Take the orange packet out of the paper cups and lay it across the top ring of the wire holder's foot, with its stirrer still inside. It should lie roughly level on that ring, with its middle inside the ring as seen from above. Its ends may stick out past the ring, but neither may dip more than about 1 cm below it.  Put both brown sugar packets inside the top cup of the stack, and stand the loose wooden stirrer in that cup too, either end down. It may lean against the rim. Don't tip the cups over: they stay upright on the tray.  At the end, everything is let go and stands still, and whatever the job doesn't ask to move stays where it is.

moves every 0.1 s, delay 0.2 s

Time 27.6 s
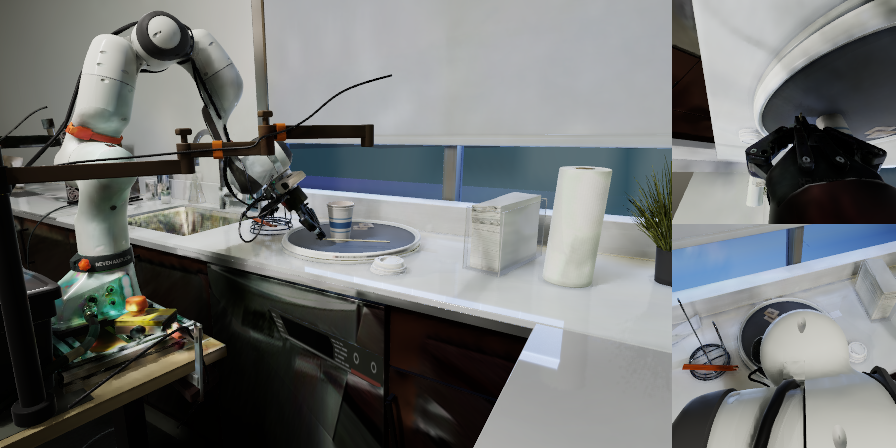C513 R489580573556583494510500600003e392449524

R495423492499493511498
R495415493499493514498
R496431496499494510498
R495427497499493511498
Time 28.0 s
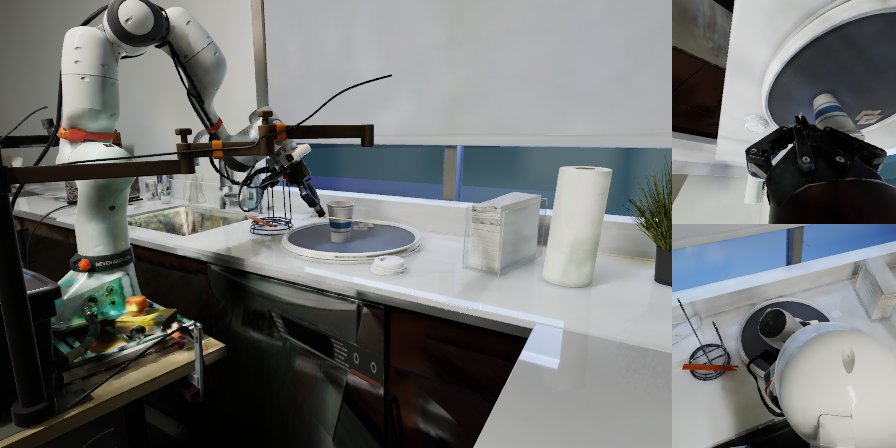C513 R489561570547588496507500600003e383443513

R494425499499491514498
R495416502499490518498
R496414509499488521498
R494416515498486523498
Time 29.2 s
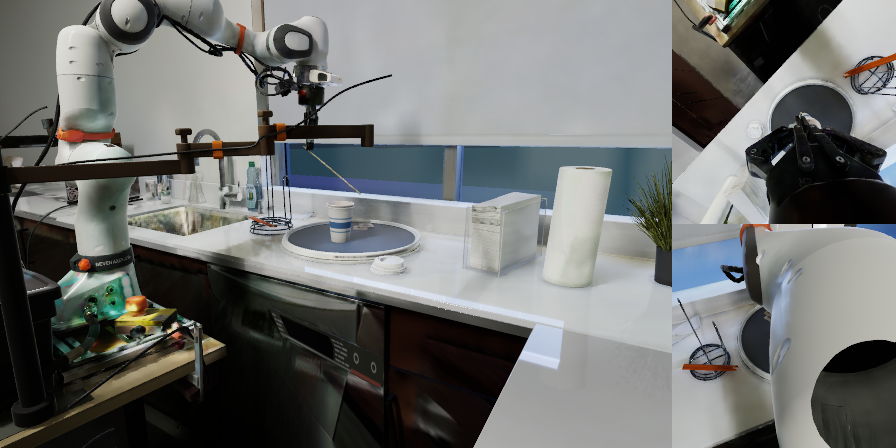C513 R480516572489599492477505597003e386446516

R507473531498485521498
R509475528499486517498
R510478524502489510498
R507481519503492506498
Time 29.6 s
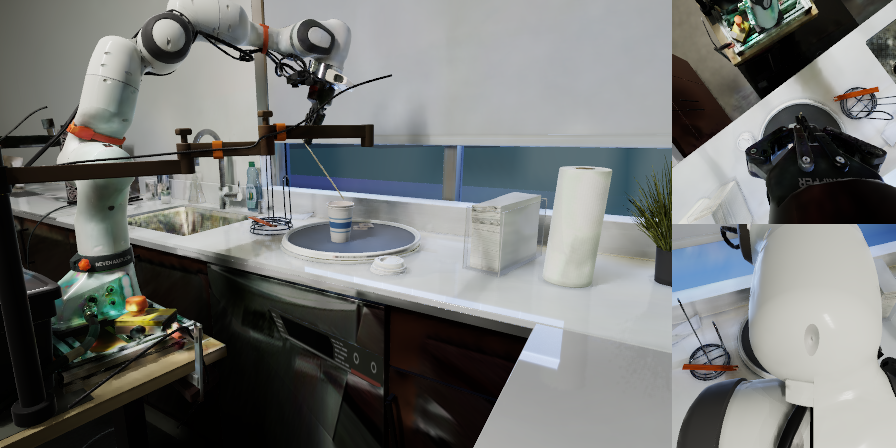C513 R479513578468593484466505594003e400455529

R505483514504494503498
R502483511505495502498
R500483510505495502498
R499483509505496502498
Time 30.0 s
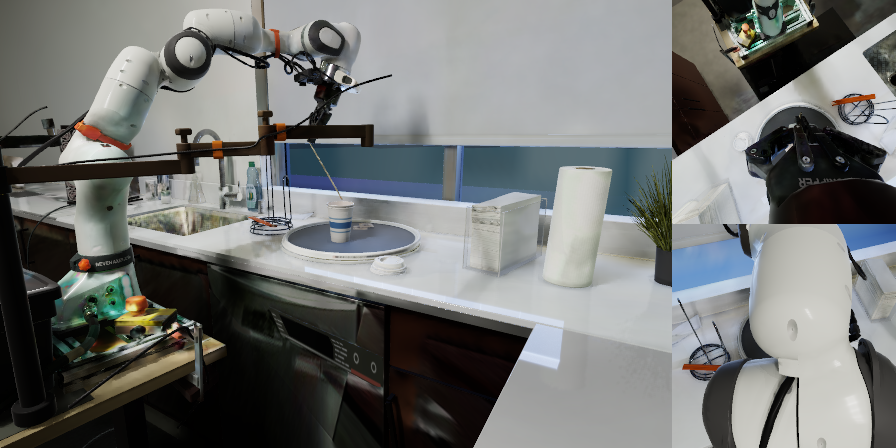C513 R482512580465592481462505593003e407462534

R500485508504496501498
R503487507504497499498
R503489506503498498498
R502491505
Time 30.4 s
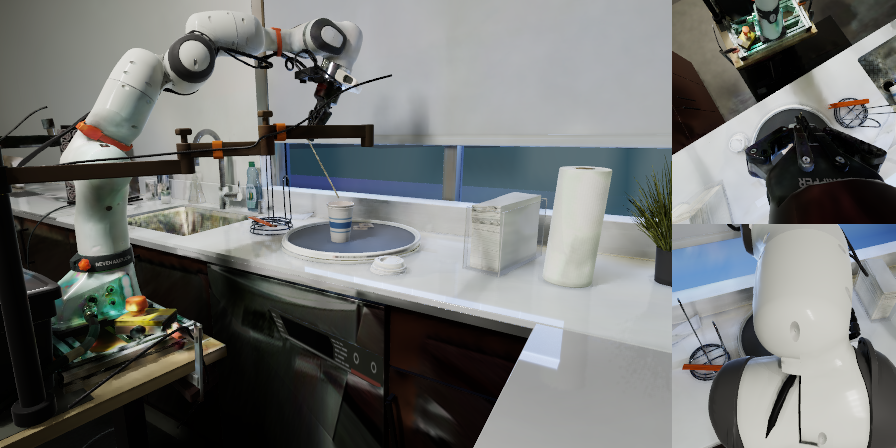C513 R481510581462591482459501591003e409464535

R501494502
R500498501
hold
R500502499
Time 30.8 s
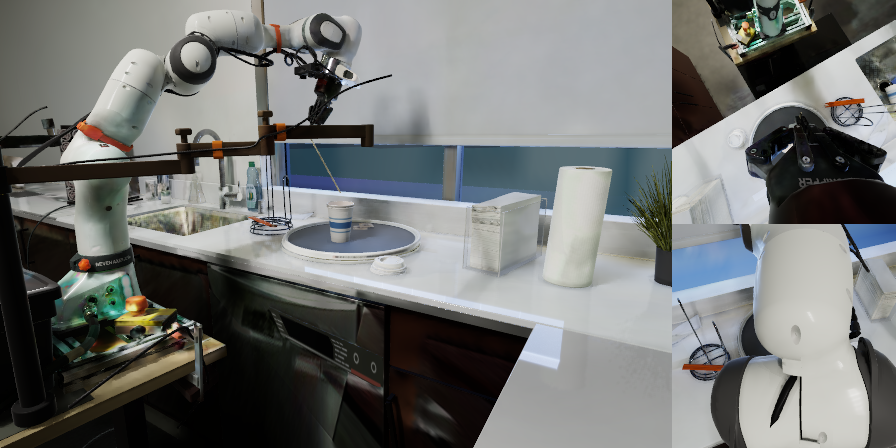C513 R481507583464592484458500591003e409465535

hold
hold
hold
hold
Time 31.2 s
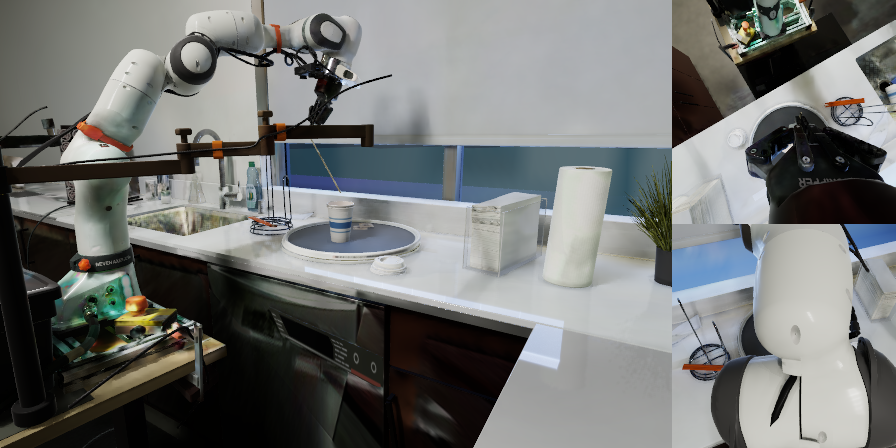C513 R481508583464592484458500591003e410465535

hold
R502510500
R504520500499501501498
R506532501
R509539502499500502498
R510543504499500502498
R511543505499500503498
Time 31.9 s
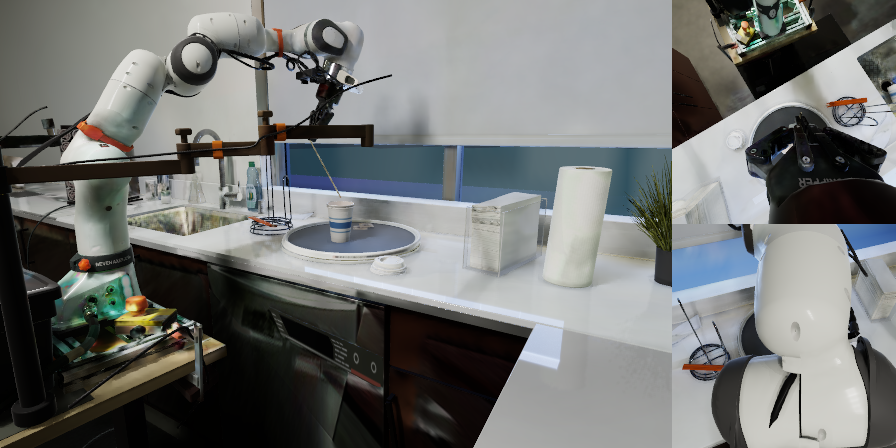C513 R482514583462591483459500591003e410466536

R512542506
R512539507500499502498
R509529506
R508523506501499501498
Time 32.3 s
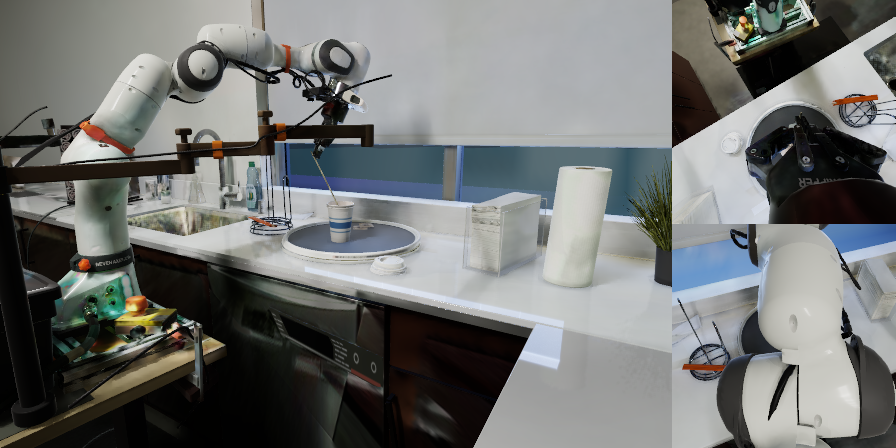C513 R485527583459589481459501591003e413470537

R507519506501499501498
R507516506
R508514507
R508512507
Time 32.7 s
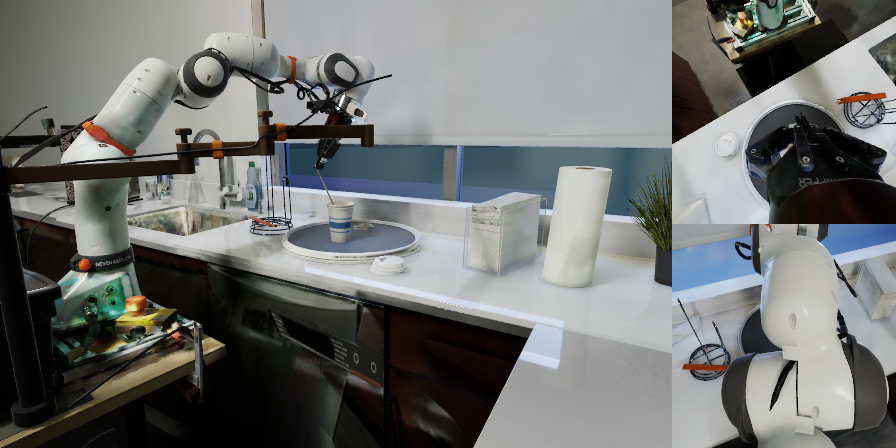C513 R486534583457588480459501591003e415473539

R506510507
R505510506
R505510505
R504511505
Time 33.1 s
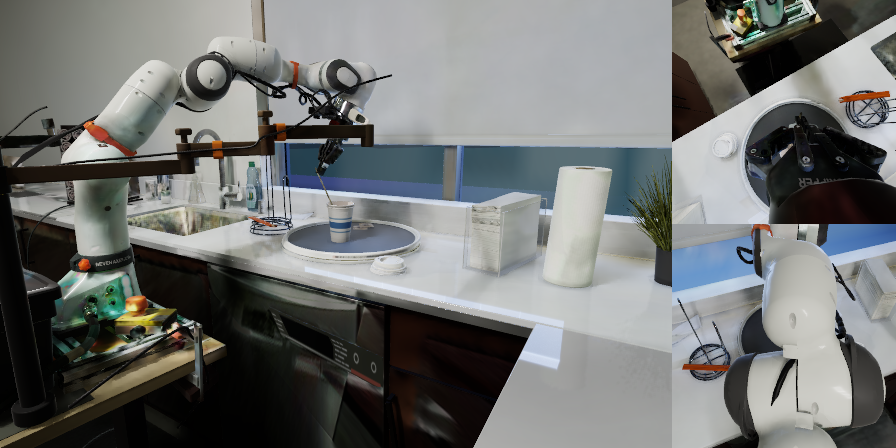C513 R487537584457588480459501591003e416474539

R503509504
R502507503
R501504503
R501502503501500500533
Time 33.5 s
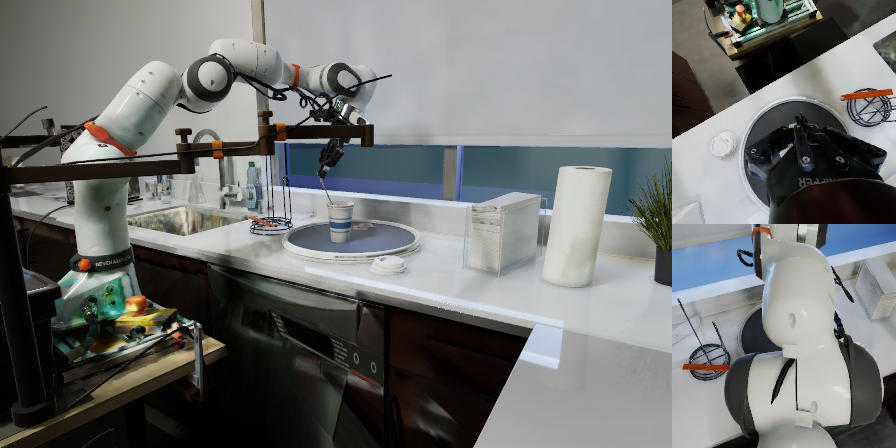C513 R488539584457588480459501591003e417475540

R501502503501500500533
R501502503501500500530
R501502503501500500521
R501501502501500500514
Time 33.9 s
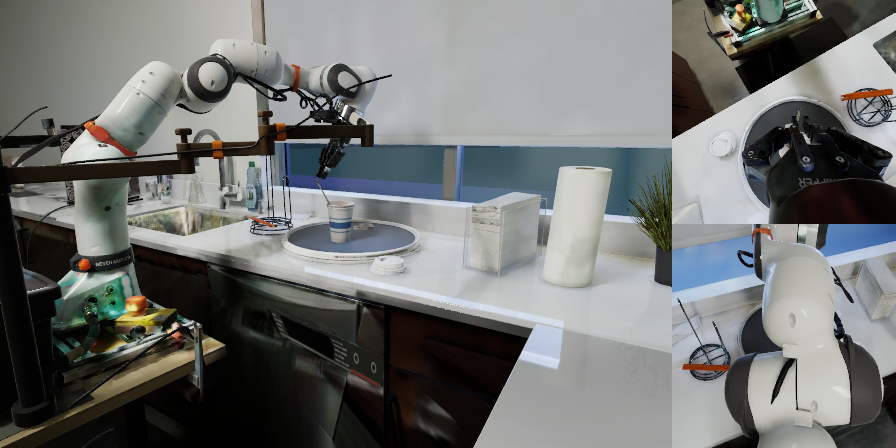C513 R488539584457588480459501591022e417475540

R501501502501500500505
hold
hold
hold
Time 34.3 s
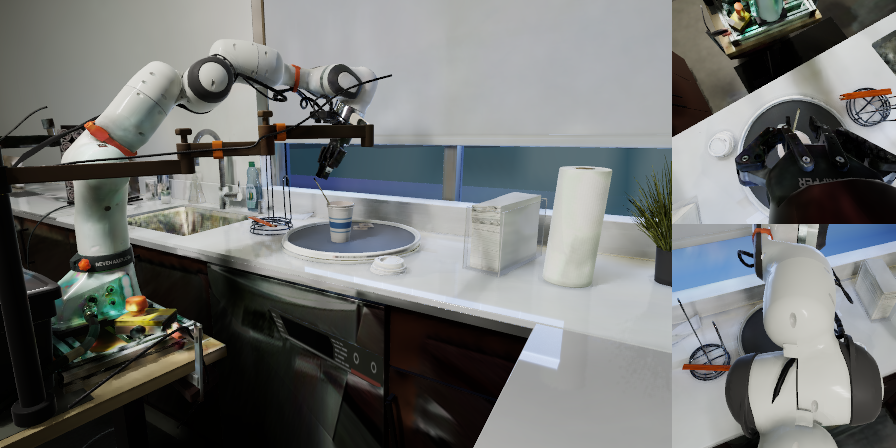C513 R488540585457588481459500591035e417476540

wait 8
R505490506500500498500
R509481511500501497500
R516485521502504490509
R521492527502507485509
R524503532503510480515
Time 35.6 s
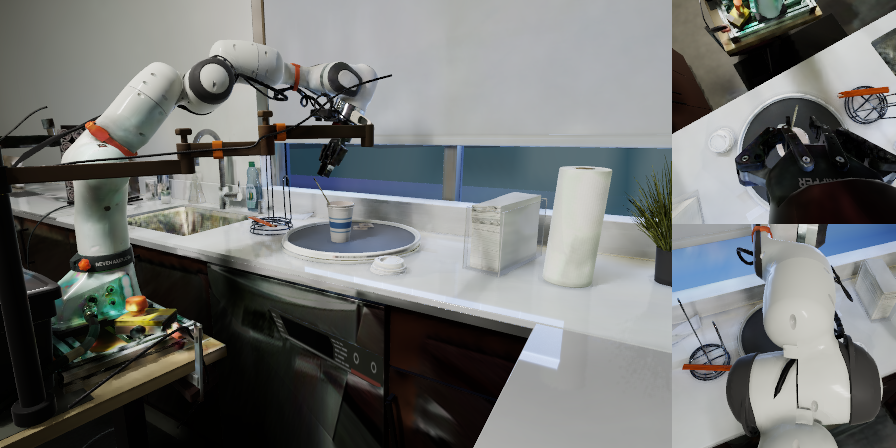C513 R491537588461590482458500591037e417476540

R523508535503512477508
R520510533503512476514
R518509528502512476508
R516509524501512476513
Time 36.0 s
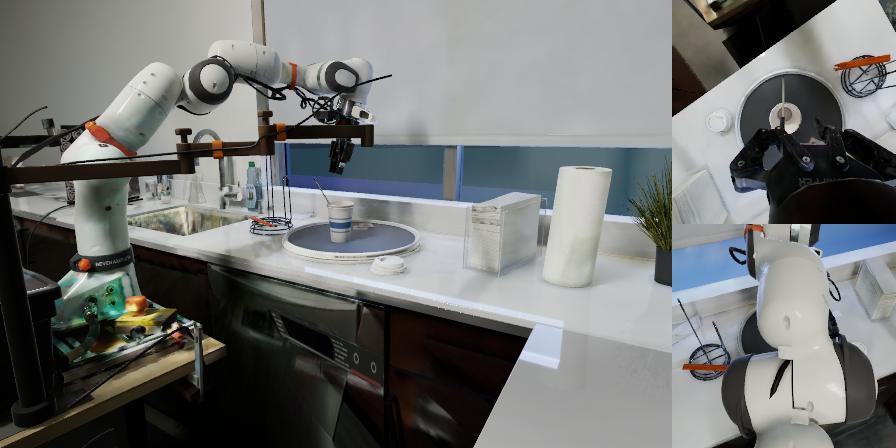C513 R501539600480598492467501594054e415475542

R516511521501513476507
R516514520501512477511
R515517519502511478505
R515520518501510480508
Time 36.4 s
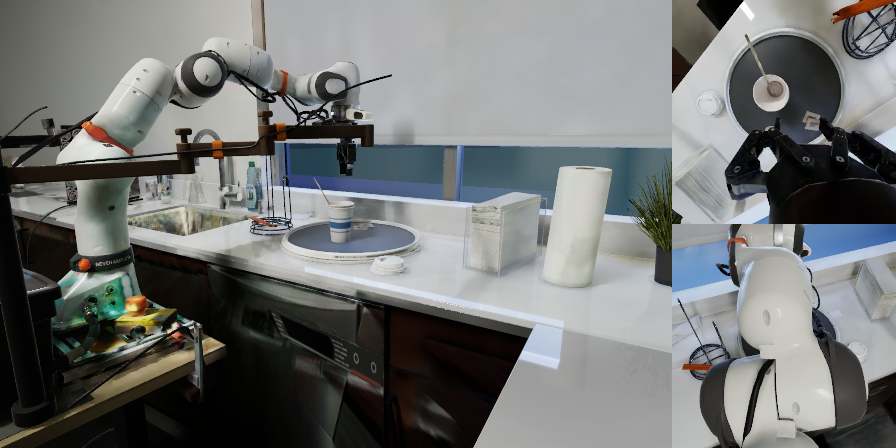C513 R510543612504600498477503597069e409472544

R515522517501510482500
R516525517501509484506
R518528518501509484500
R519532519500508485500
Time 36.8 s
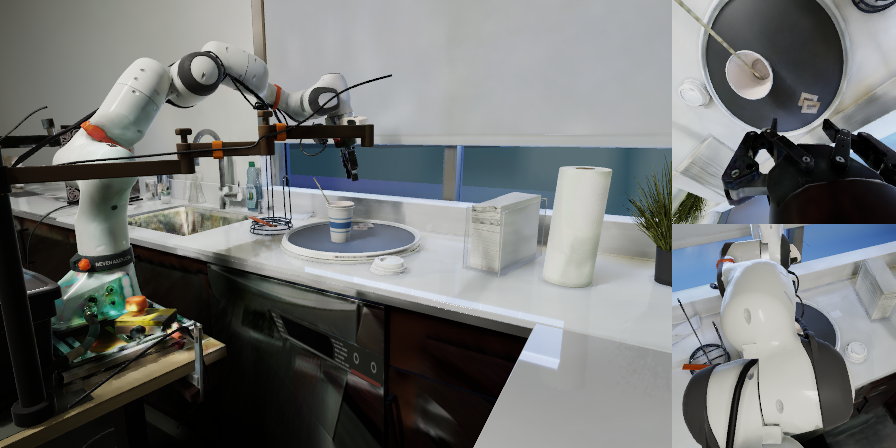C513 R515550620522597502486502599077e407472547

R520534519499507486500
R519536520499506488500
R521534520499505489500
R517522515499504491500
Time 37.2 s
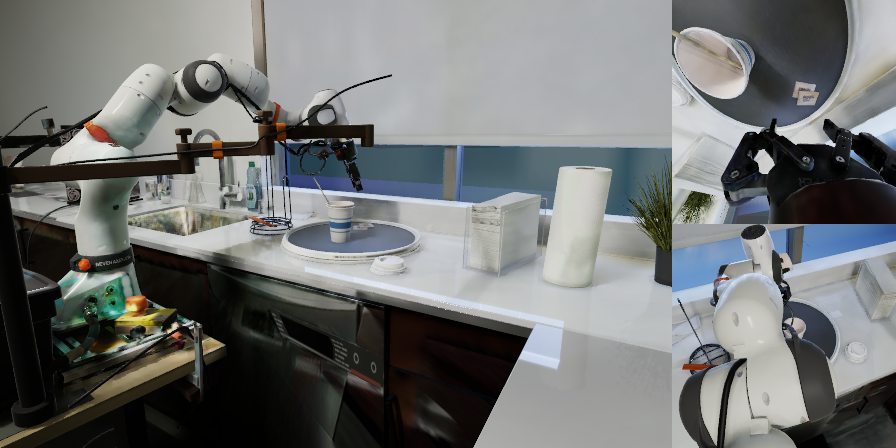C513 R520560627534594503492500600079e407478552

R517518514498504491500
R516515513498504491500
R515513513498504492500
R513512512498503493500
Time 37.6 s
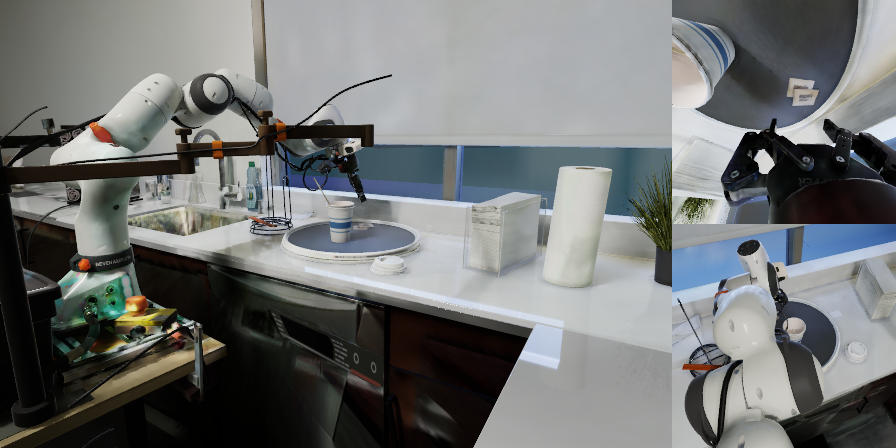C513 R525568632539592502495500600079e409485556

R512510510498503493500
R511507508498502493500
R510505507499502494500
R508504506499502494500
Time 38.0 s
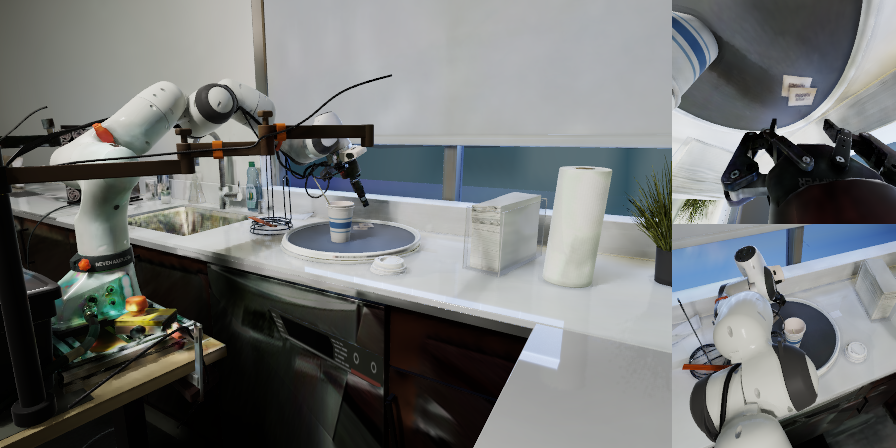C513 R527573635542591502497499600079e410491558

R508504505498502494500
R508504505498502494500
R507504504498502495500
R506501503498502495500
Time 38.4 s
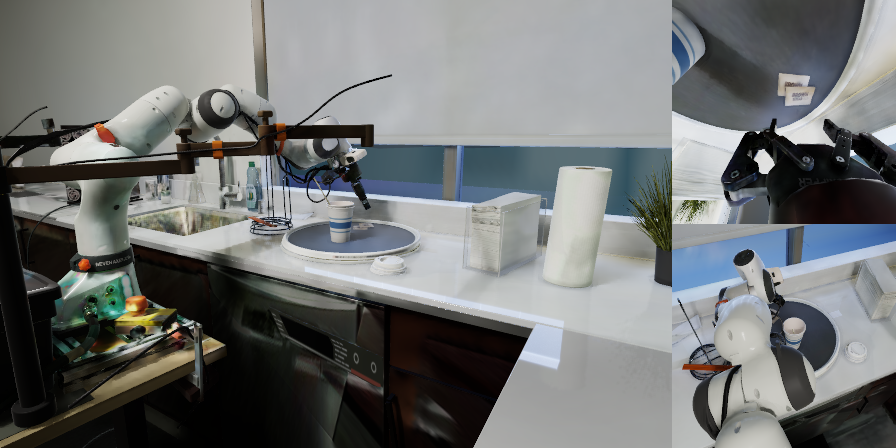C513 R529575636544590502497499600079e411494559

R505499502498502496500
R505497500498502496500
R504496500498502496500
R503496499498502496500
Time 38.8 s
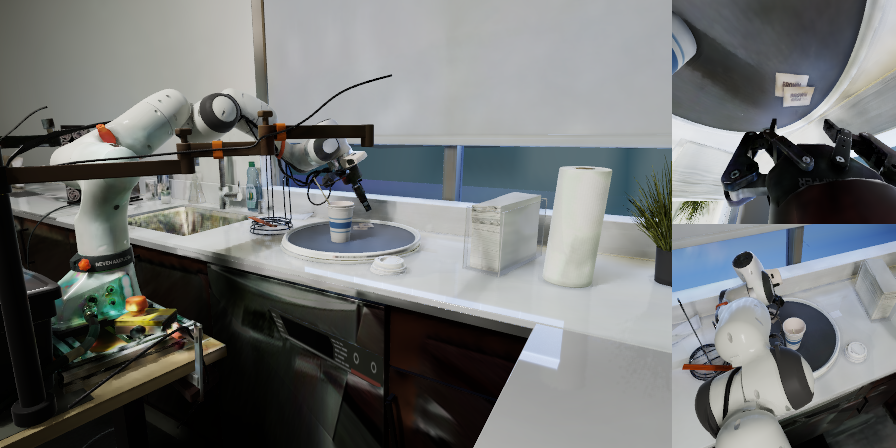C513 R529576638545589502498499600079e412497560

R503496498498501497500
R501497499498501497500
hold
hold
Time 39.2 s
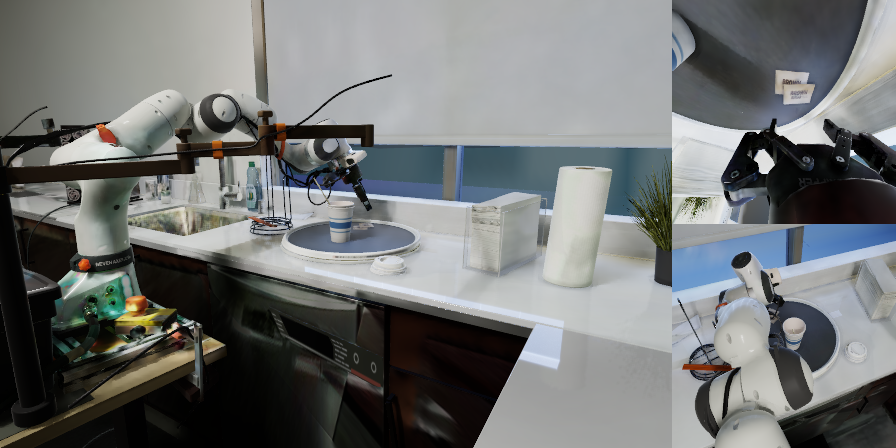C513 R530576637547588501499500600079e411497560

hold
hold
hold
hold
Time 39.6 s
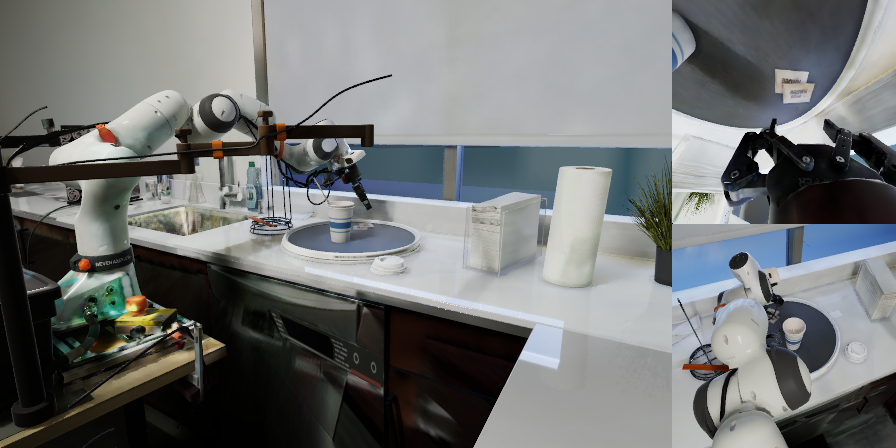C513 R530575638549587500499501600079e411498561

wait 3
R500511500500499501500
R501521500500498502500
R501521501
R502524502
R502522503
R502520505502498502500
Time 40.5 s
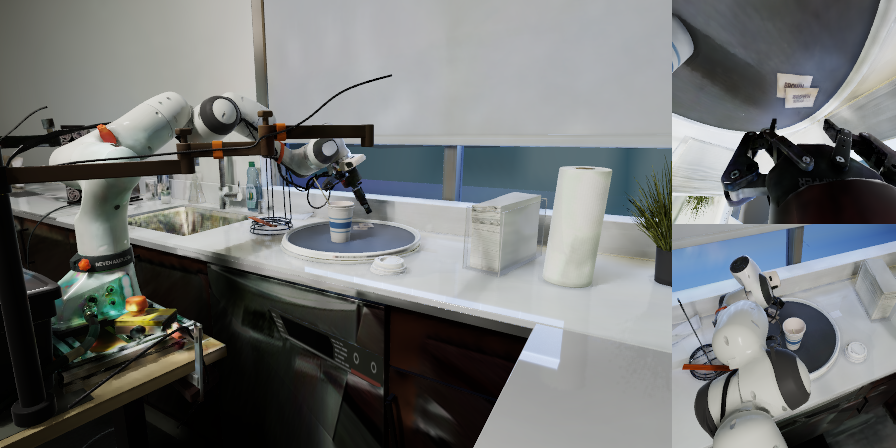C513 R530581637548588499499502600079e411499561

R502517505502499502500
R502511506502499502500
R502508506502499502500
R502508506503499501500
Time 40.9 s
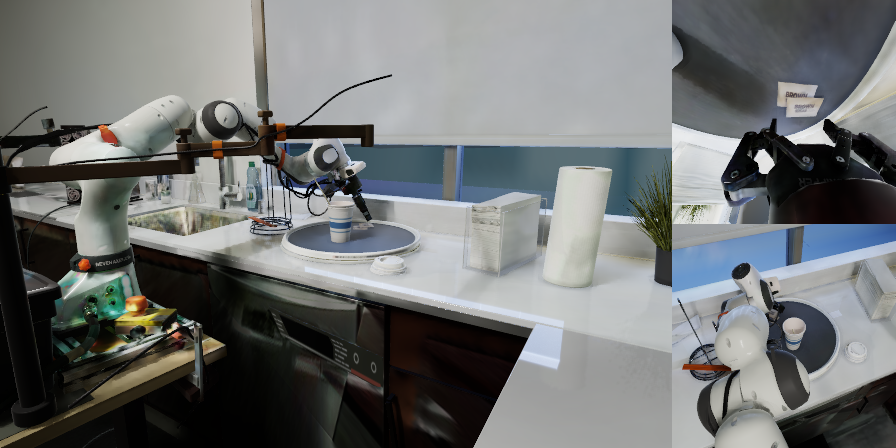C513 R530586636548588498498503600079e412502561

R502508505503499501500
R502510505503499502500
R501511504
R501509504
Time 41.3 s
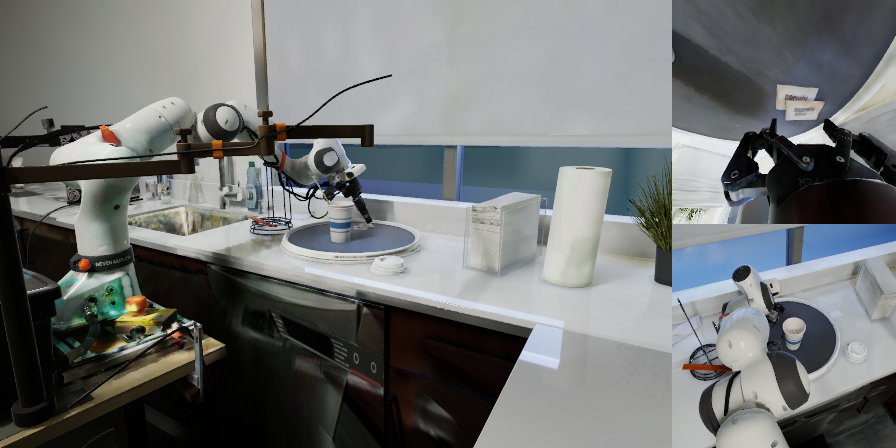C513 R530588637548588499498503600079e413504561

R502506505
R501503505
R501501506
R501500506
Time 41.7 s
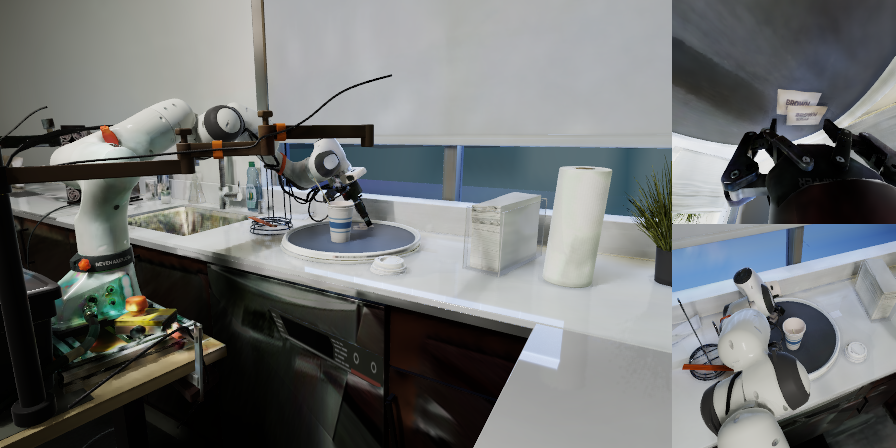C513 R530591636548588499498503600079e413505561

R501500506
R501501504
R501501502501500501460
R500502501500500501460
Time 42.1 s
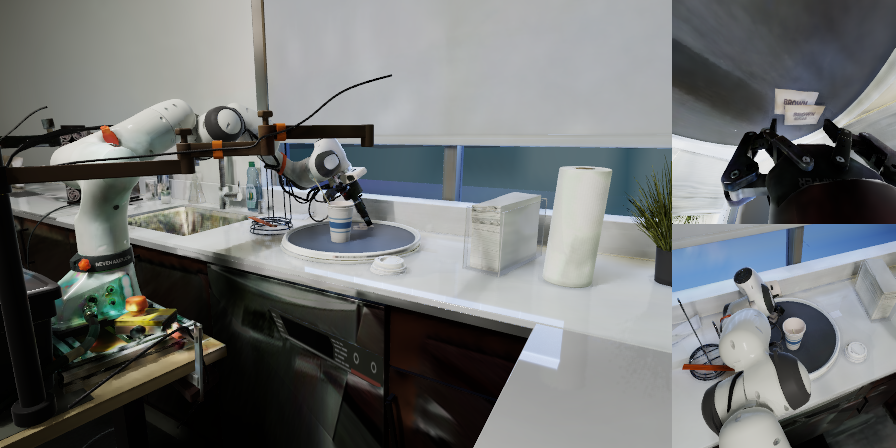C513 R530590637547588501498501600079e414505561

R499501501500499501460
R498501501499499501460
R498500500499499500460
R499500499499499500460
